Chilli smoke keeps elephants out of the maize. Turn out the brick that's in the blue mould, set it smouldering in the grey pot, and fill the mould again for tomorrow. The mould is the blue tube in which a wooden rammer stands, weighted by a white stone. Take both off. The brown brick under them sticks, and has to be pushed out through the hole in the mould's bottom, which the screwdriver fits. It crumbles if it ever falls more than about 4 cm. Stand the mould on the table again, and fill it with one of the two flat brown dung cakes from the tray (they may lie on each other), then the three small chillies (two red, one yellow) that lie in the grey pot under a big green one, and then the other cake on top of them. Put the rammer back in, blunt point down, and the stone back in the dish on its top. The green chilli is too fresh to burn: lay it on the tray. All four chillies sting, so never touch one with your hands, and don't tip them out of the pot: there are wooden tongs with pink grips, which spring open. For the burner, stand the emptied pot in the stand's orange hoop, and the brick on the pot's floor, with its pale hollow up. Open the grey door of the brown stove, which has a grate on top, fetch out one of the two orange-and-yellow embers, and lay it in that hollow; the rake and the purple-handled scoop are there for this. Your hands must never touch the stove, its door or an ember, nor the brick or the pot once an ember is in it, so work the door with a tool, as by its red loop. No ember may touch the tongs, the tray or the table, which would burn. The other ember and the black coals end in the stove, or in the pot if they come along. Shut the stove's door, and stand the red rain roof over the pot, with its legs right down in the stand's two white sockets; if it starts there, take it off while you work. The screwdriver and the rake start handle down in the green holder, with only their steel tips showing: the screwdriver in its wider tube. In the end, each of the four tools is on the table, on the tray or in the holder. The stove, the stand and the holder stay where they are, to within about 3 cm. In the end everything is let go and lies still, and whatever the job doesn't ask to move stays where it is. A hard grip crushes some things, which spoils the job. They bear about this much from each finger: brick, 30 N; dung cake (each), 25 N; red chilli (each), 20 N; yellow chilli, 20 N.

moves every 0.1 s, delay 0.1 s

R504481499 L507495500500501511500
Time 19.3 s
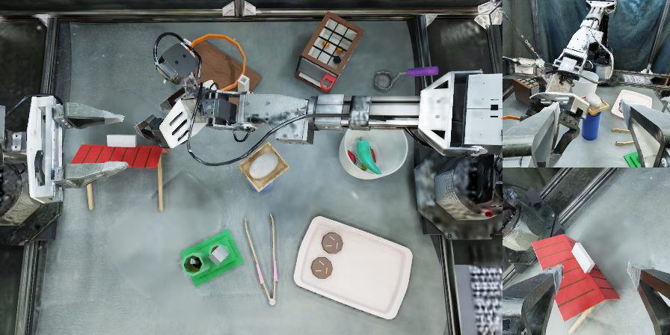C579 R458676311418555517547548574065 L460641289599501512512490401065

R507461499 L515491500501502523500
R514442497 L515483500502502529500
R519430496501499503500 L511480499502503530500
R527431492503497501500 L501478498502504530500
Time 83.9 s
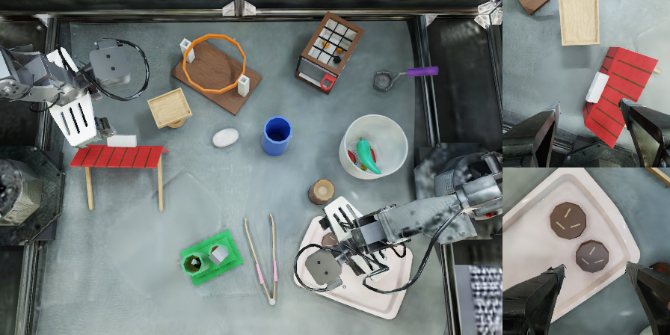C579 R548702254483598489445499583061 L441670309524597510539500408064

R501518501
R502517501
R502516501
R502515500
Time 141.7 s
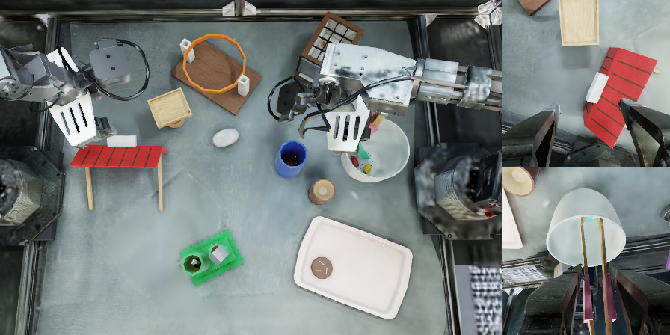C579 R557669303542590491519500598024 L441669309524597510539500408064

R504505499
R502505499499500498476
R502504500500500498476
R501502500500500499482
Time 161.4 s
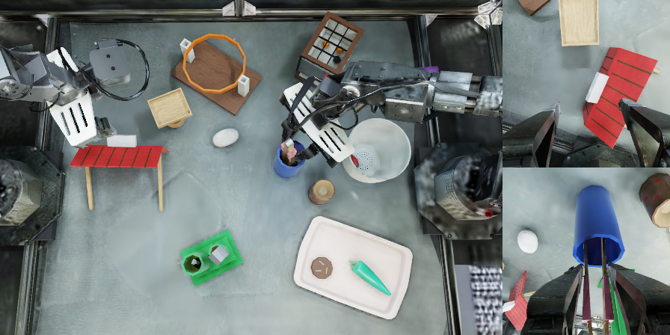C579 R524683295471594482558502418023 L441669309524597510539500408064

hold
R500500500500500500491
R500500500500500500491
R500500500500500500494
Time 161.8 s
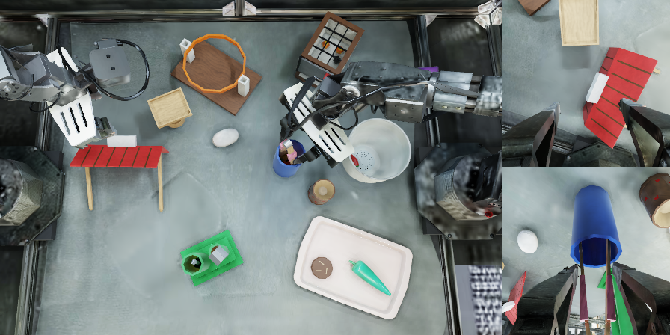C579 R524683295471594482558502418029 L441669309524597510539500408064

hold
hold
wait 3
R500493499
R501487498
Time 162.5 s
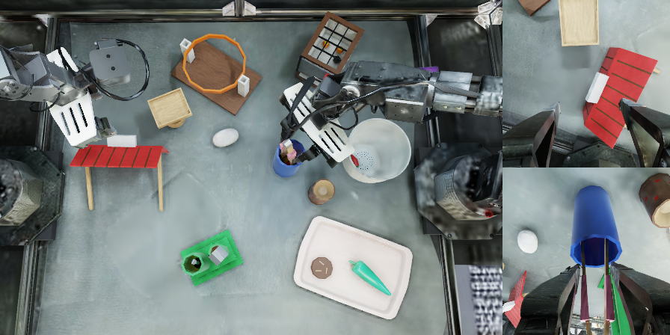C579 R524683295471594482558502418028 L441669309524597510539500408064

R500480499500500500472
R497472500501500502472
R497468500501500502484
R496467500501501503485
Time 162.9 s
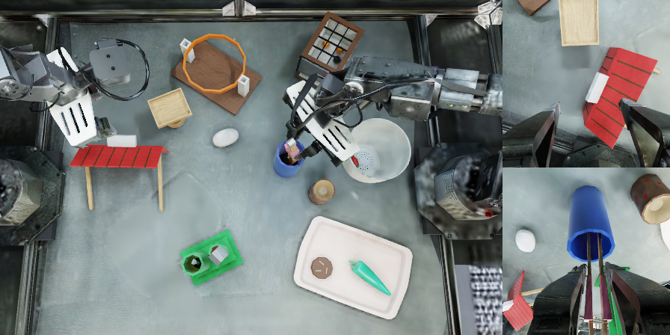C579 R525679295473594481558500418016 L441669309524597510539500408064

R496464499501500503485
R496462499
R496459499
R496458499
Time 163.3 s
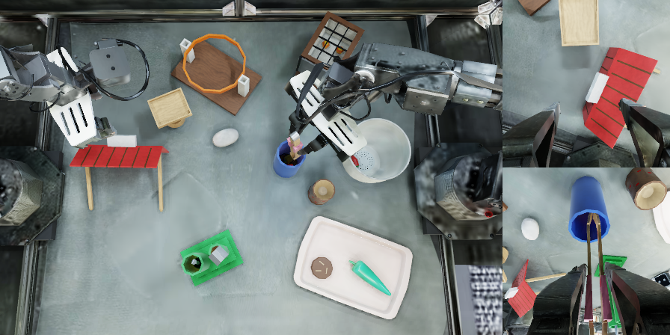C579 R526669295473594481558500418016 L441669309524597510539500408064

R496469499
R497481499
R497488499
R497490499
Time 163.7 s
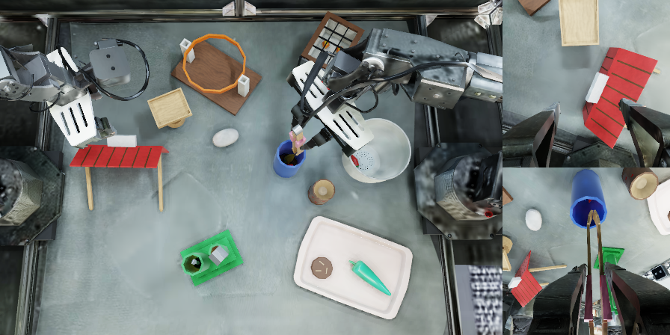C579 R526662295473594481558500418016 L441669309524597510539500408064

R497490499
R497493499
R498496499
R499498498
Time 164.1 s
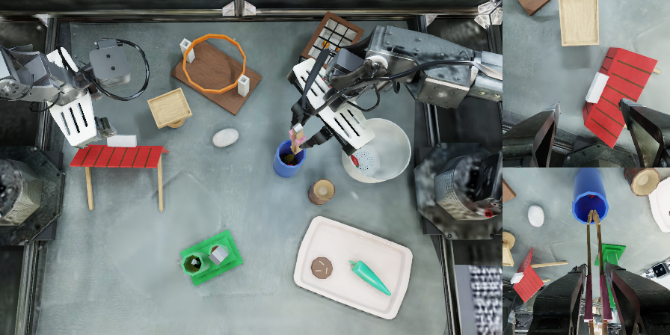C579 R525660295471594482558502418016 L441669309524597510539500408064

hold
hold
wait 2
R512493500505490498490
R525487499509480496490
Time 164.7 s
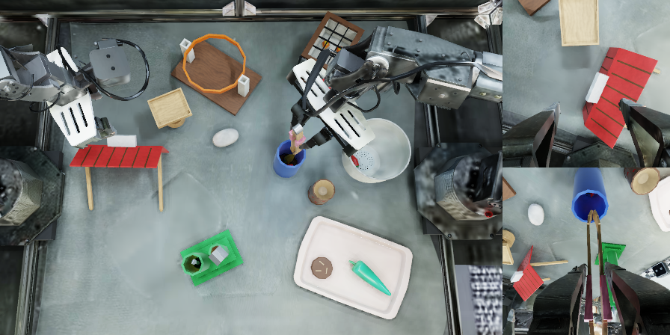C579 R526660295472594483560503420016 L441669309524597510539500408064

R533485498512473494490
R534487499512472494490
R534492499512472494490
R535496500512472494490
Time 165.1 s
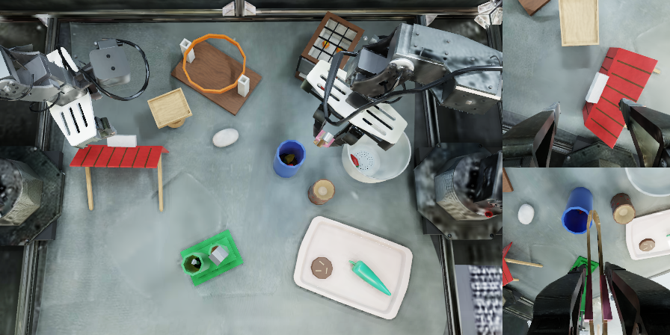C579 R536655294481598488581509443016 L441669309524597510539500408064

R536503499513472493490
R538510499513472492490
R537516499513472491490
R538520500513472491490
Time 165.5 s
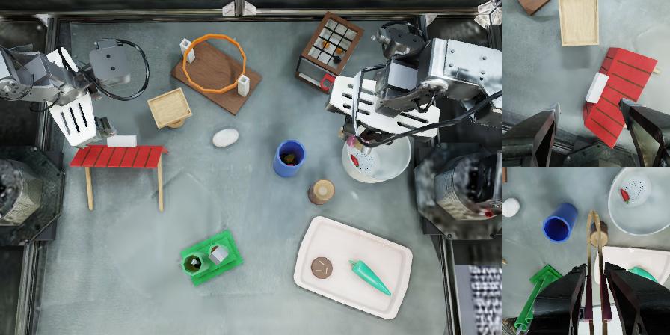C579 R549654294489599501597511481016 L441669309524597510539500408064

R537524500512472492490
R537528500512472492490
R525521501508482494514
R512513501504492495511
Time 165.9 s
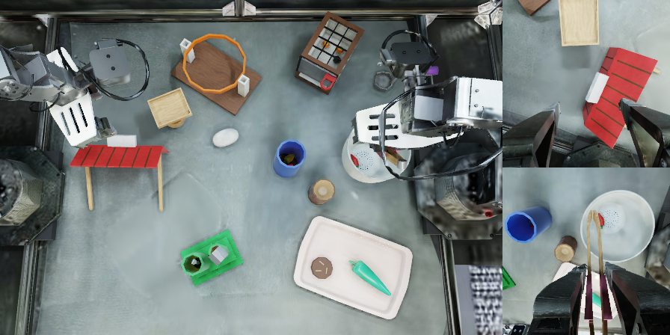C579 R560661293493599512599506513018 L441669309524597510539500408064

R505509502502498496507
R503508502501499497500
R504508501500499497500
R503507501500499497500
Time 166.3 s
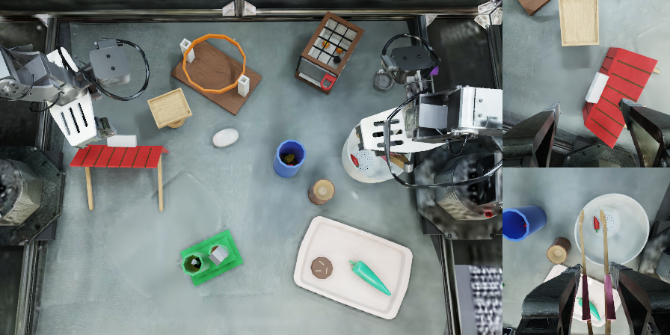C579 R561661294494599514599504515027 L441669309524597510539500408064

R502505501
R501504502
R501503501
hold
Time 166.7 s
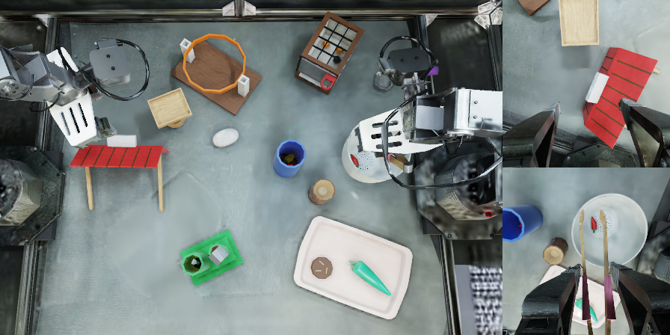C579 R561663294495599514599503515027 L441669309524597510539500408064

hold
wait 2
R504506499490495498500
R507512497479491496500
R509518499475491494500
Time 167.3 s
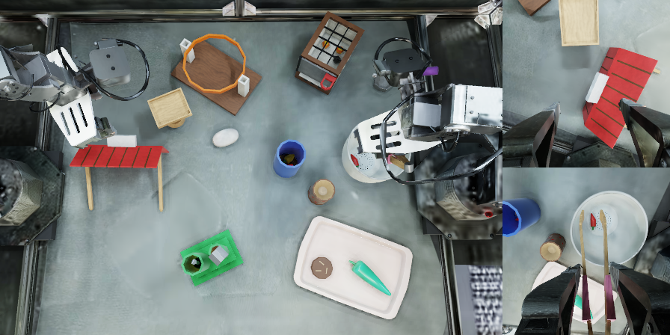C579 R563665294498600503597502523027 L441669309524597510539500408064

R508521497474492494500
R505527495480493496500
R503531496485496498500
R501534496491498499500
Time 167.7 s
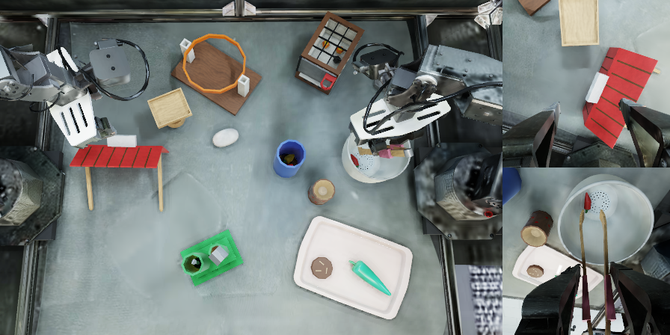C579 R565673294505598481595501532027 L441669309524597510539500408064

R500535497496500500500
R499532497
R499527498
R499521498
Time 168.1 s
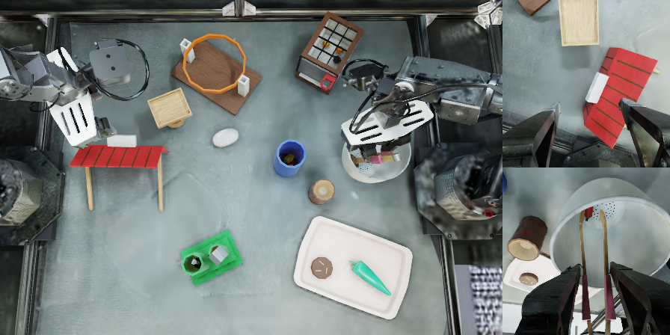C579 R565686294506597476595502532027 L441669309524597510539500408064

R500517497
R499509497
R499503498
R500501498
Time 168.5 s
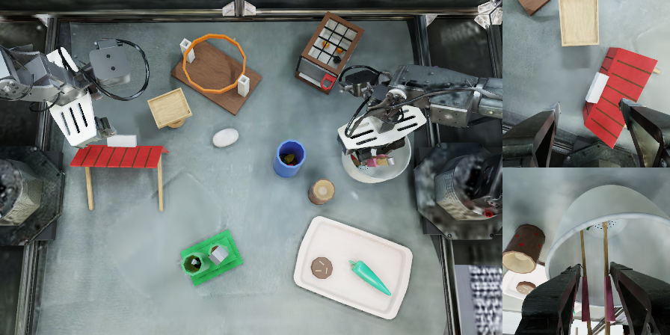C579 R565690294506597476595502532027 L441669309524597510539500408064

R500501498
R499500498499500501473
R499500498499500500473
R499500498499500500479
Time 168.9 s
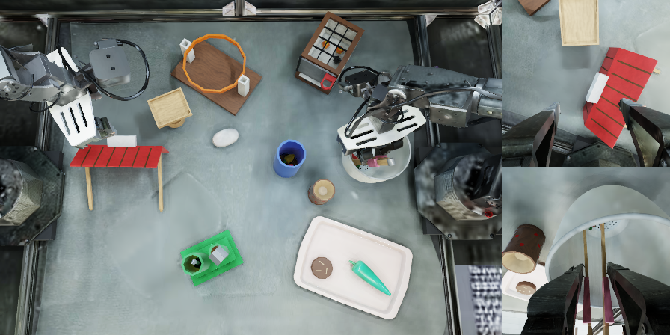C579 R565690294506597476595502533022 L441669309524597510539500408064

R500500499499500500479
R500499499499500500479
R500500499
hold
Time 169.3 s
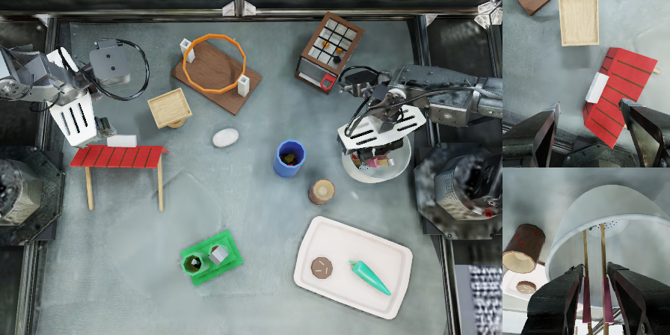C579 R565690294506597475595503532022 L441669309524597510539500408064

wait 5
R500487500
R500475500
R499459502
R498450504502500502490
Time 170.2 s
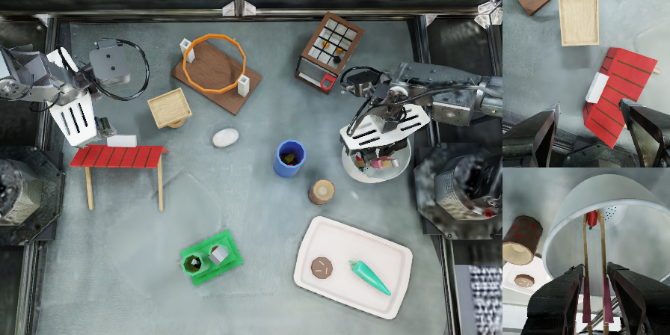C579 R566686292508596473594501533022 L441669309524597510539500408064

R498444504502502502490
R498441504502503502490
R493446505502508502490
R489451505502513502490
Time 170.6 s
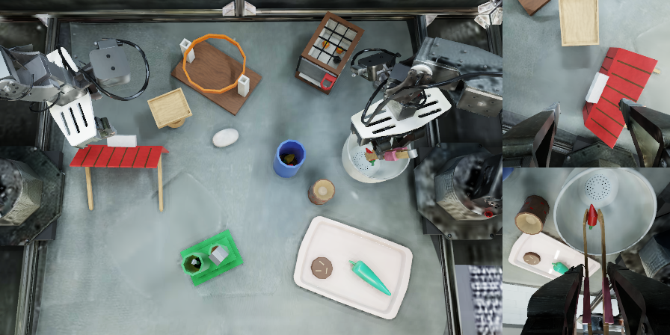C579 R566667292507596473595501530022 L441669309524597510539500408064

R481462505501521503490
R476469505500526503490
R472478505499530503490
R470483505499531503490
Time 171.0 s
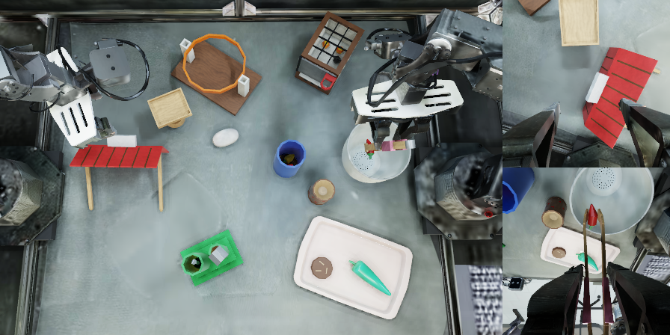C579 R559657292498596470600502501022 L441669309524597510539500408064

R469489506499531503490
R468492506499531503490
R468496507499531503490
R469499505499531503490
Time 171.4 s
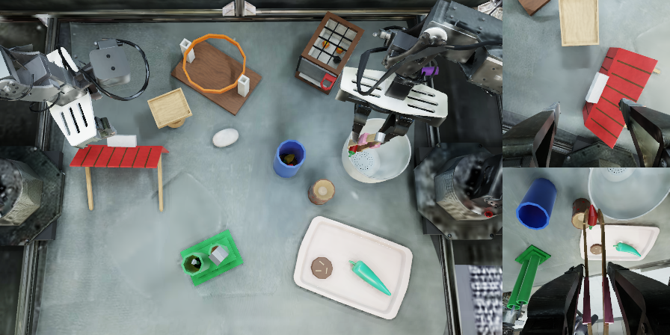C579 R550656293488595470594502466022 L441669309524597510539500408064

R469503504500530503490
R469507503500530503490
R470513503499530502490
R471518502499530502490
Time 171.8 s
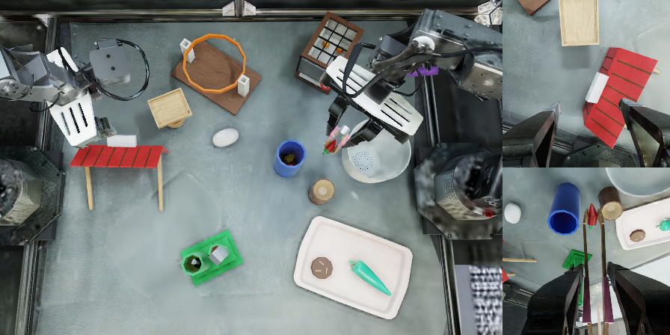C579 R539658294475594476574502432022 L441669309524597510539500408064

R481512502500518501490
R491504501501507501490
hold
R500498501
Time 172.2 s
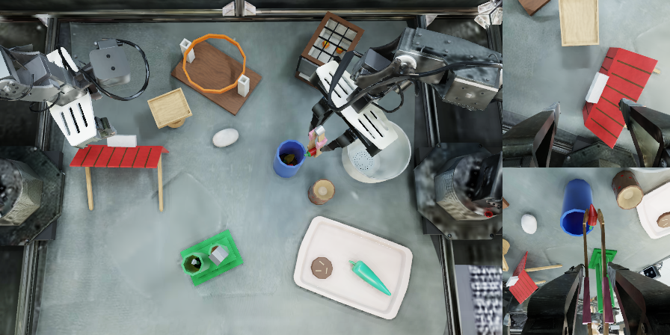C579 R533662295470593480558502419022 L441669309524597510539500408064

hold
R500498501
R500498500
hold
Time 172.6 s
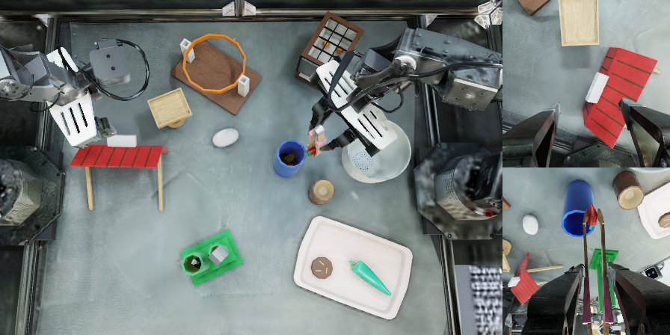C579 R533662295470593481558502418022 L441669309524597510539500408064

hold
hold
hold
hold
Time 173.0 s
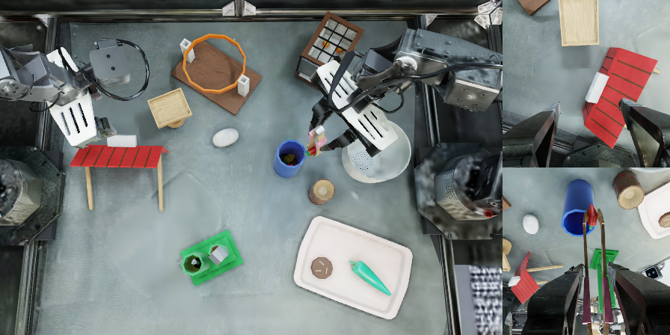C579 R533661295469593481558502418022 L441669309524597510539500408064

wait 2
R491501500
R482503500
R477504501
R476502501
R480502502
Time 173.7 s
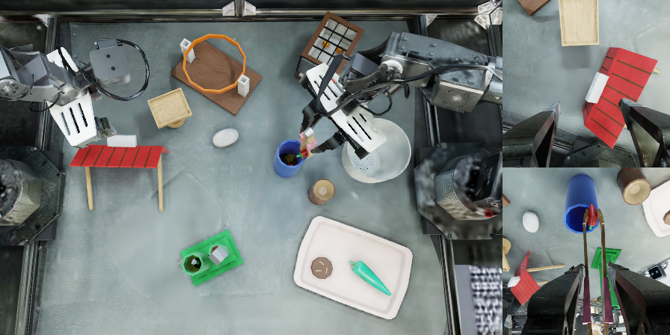C579 R529663294470593481557502418022 L441669309524597510539500408064

R485503502
R490505502
R493507502
R495511501
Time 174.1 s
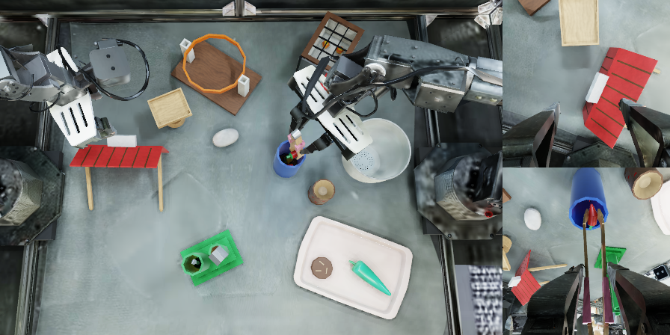C579 R525665294469593481557502418022 L441669309524597510539500408064

R497516501
R499521500
R499523500
R500524500
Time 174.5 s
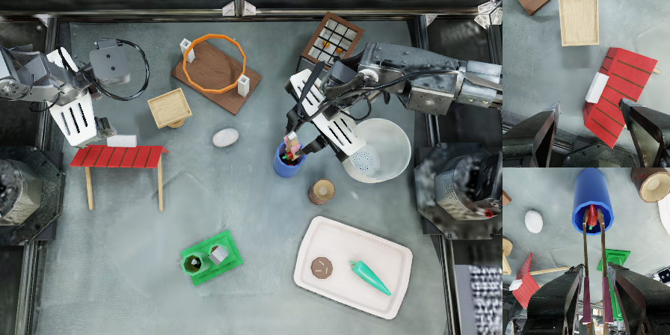C579 R524671295469593482557503418022 L441669309524597510539500408064

R500525500
R500524500
R500523500
R500515500
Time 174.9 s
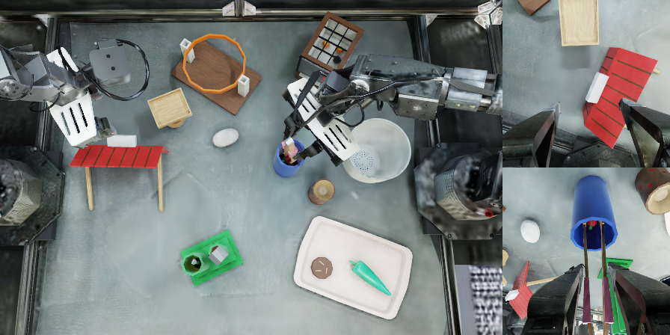C579 R524679295469593481557503418022 L441669309524597510539500408064

R500508500
R500504500
R500503500
R500502500
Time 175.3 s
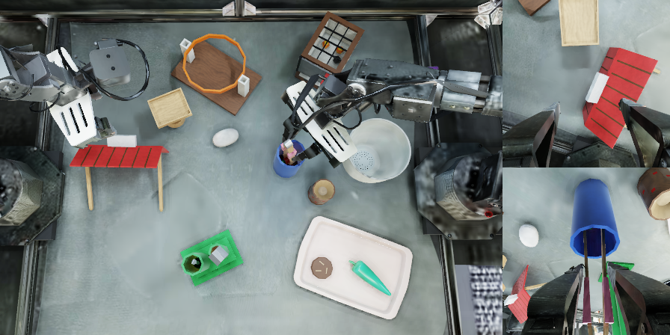C579 R524680295469593481557503418022 L441669309524597510539500408064

R500502500
hold
hold
hold
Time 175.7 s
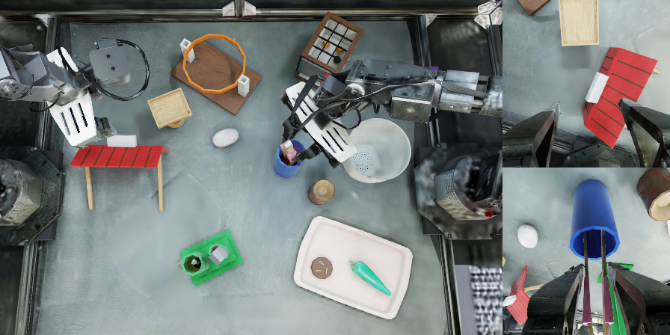C579 R524681295469593481557502418022 L441669309524597510539500408064

hold
R500500500500500500514
R500500500500500500505
hold
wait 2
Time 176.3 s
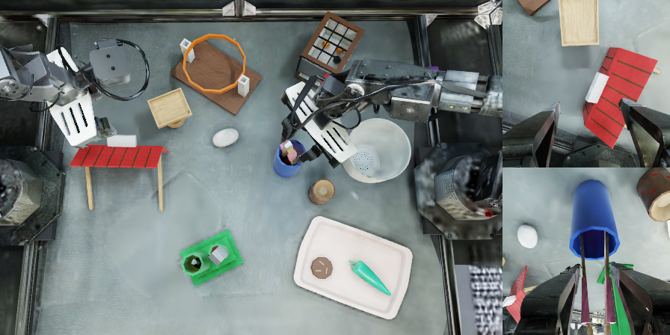C579 R524681295469593481557502418028 L441669309524597510539500408064

hold
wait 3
R500492500
R500484500
R499474501500500501472
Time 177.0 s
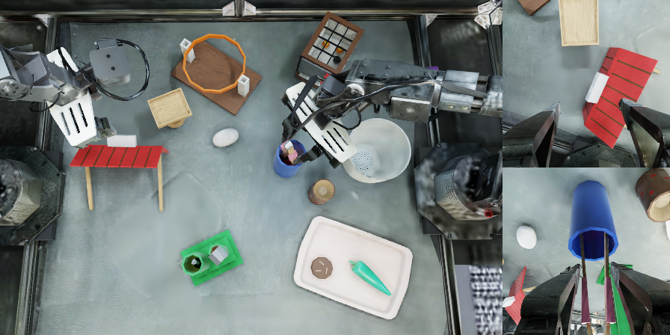C579 R525680294471594480558501418028 L441669309524597510539500408064

R497467502501500502472
R497462502501500502485
R497459502501501502485
R496456502505498502485
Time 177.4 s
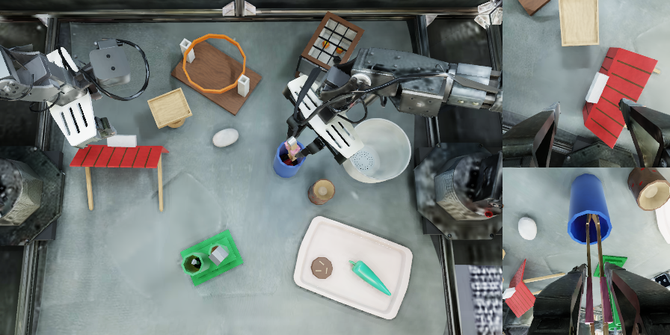C579 R525670294472594480558500419016 L441669309524597510539500408064

R496454501508495502490
R494459497513489501490
R493464495518486500490
R491473493522483499490
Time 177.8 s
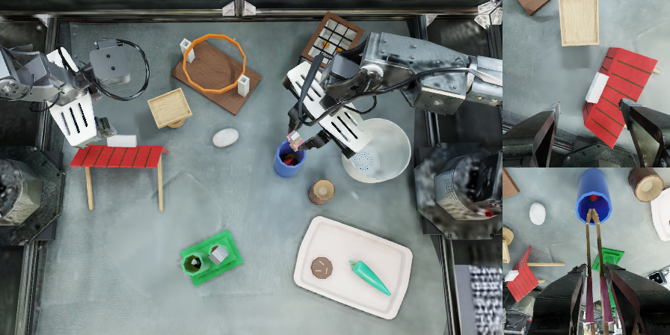C579 R524659294474596488565508425016 L441669309524597510539500408064

R489480492524481499490
R488488492525480498490
R487491492525479498490
R486493491525479498490
